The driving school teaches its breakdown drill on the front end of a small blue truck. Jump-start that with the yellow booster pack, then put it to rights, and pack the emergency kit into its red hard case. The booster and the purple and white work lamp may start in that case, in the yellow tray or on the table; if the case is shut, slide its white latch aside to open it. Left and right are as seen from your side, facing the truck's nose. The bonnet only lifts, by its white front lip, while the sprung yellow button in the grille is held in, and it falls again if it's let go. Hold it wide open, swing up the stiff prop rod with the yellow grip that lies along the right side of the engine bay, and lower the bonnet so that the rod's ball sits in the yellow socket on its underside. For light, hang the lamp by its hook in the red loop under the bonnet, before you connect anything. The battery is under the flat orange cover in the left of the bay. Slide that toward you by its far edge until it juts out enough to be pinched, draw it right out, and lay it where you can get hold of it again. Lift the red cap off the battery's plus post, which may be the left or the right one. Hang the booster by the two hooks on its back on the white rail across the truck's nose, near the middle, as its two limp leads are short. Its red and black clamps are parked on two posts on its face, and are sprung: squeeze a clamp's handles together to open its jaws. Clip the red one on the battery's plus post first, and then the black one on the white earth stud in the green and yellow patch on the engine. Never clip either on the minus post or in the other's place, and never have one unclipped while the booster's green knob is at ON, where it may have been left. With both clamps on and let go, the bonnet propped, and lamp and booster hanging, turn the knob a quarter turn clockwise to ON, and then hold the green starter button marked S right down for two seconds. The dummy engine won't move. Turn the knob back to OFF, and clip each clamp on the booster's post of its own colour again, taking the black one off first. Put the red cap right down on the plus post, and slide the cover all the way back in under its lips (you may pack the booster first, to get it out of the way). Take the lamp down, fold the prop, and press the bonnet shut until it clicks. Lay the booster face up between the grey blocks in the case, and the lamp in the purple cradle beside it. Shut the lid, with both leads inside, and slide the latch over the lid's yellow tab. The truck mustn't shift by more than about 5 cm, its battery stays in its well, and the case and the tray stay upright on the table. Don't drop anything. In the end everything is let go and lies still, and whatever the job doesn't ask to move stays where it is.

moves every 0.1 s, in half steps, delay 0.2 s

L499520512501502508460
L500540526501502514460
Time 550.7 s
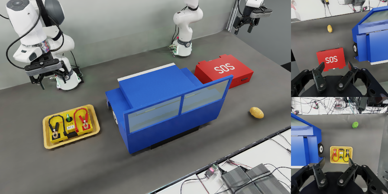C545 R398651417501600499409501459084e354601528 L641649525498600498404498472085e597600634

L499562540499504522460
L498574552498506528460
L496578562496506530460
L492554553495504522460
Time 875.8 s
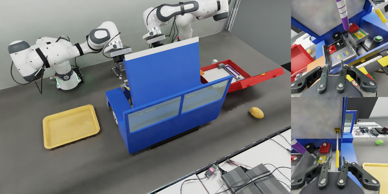C545 R472693473531566431409499459042e342655472 L529699526531572438406535494036e622631598

L457458541493504458500e372410541
L449456542493508452500
L443454542491510449500
L435460544492514442500
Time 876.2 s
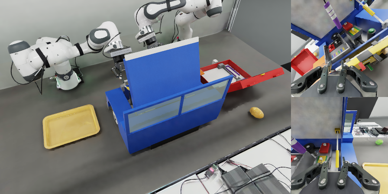C545 R472693473531566431409499459042e342655472 L520699536540563434415552498036e605623598

L429462547490516441500
L429464543490516441500
L432466539488516443500
L436470528488518445500
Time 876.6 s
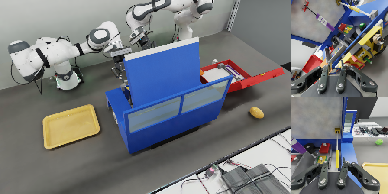C545 R472693473531566431409499459042e342655472 L512701542547552428429570505036e590620598

L439476518488518447500
L442482504486520447500
L444490496486520447500e396512529
L445504488486520447500e401526521
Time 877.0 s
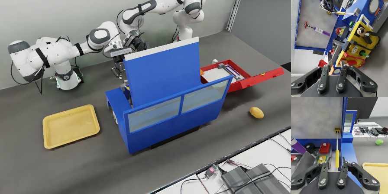C545 R472693473531566431409499459042e342655472 L504705547551536422451587508036e571621599

L445514484487520449500
L457504487490514465500
L463510484492508470500
L469508480492506474500
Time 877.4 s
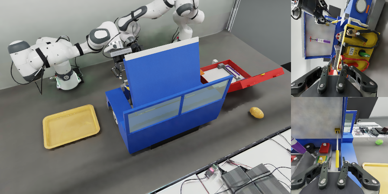C545 R472693473531566431409499459042e342655472 L498710546547517414476597506036e557625601

L470506476492506476500
L470506478493504478500
L473498484495502482500
L473492488495500484500
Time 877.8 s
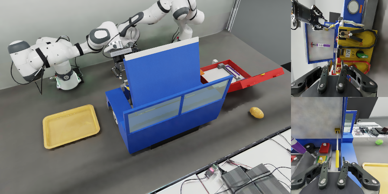C545 R472693473531566431409499459042e342655472 L496716544544508410488599503036e552631599

L473486488495500486500
L473482488493502486500
L473484488493502488500
L475486488493500488500
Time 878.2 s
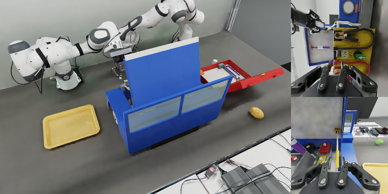C545 R472693473531566431409499459042e342655472 L495720542542503409495600501036e549635598

L477482491495500490500
L478478493495498492500
L478472495498498494500
L478468495498498496500
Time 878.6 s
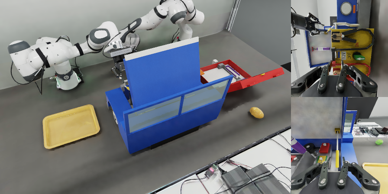C545 R472693473531566431409499459042e342655472 L494722541540500408499600499036e547637598

L480468495
L480468495
L482470497
L488478499
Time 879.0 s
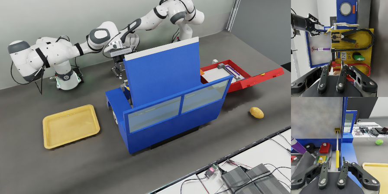C545 R472693473531566431409499459042e342655472 L493721541540499408500600499036e546637598

L494486500
L502492500
L506496500
L506496500
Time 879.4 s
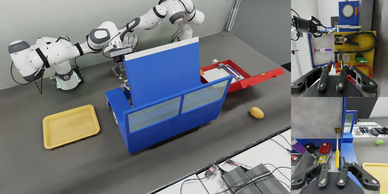C545 R472693473531566431409499459042e342655472 L491719540541498409500600498036e545637599

L506496500
L506496500
L506496500
L506498500
L506498502
L506500502
L506502502
L506502502
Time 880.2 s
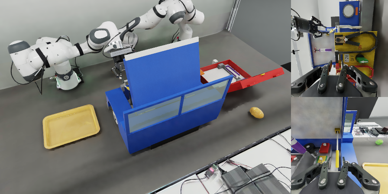C545 R472693473531566431409499459042e342655472 L491718540541498409500600498036e545637599

L506502502
L504502502
hold
hold
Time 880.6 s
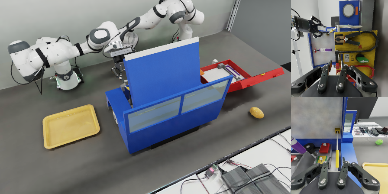C545 R472693473531566431409499459042e342655472 L491718540541498409501600498036e545637599

hold
hold
hold
L507500483
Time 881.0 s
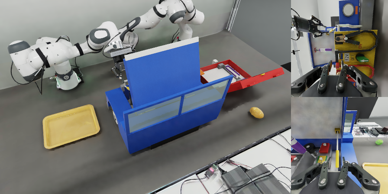C545 R472693473531566431409499459042e342655472 L492718540541498409501600498036e546636599

L516500465
L521498452498500500500
L522498446
L511496459
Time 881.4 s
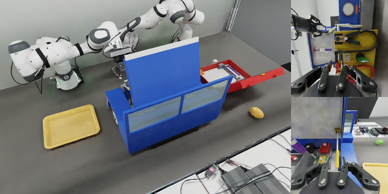C545 R472693473531566431409499459042e342655472 L493718539541499409501600499036e547636599

L504496464496506500500
L496494468496508498500
L494494470496508498500
L492494476496508498500
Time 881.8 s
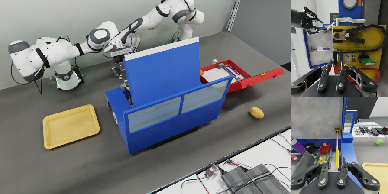C545 R472693473531566431409499459042e342655472 L497718533544500410500600500036e549635598

L492494476496508498500
L492494476496508496500
L494494474496508496500
L494494472496508496500
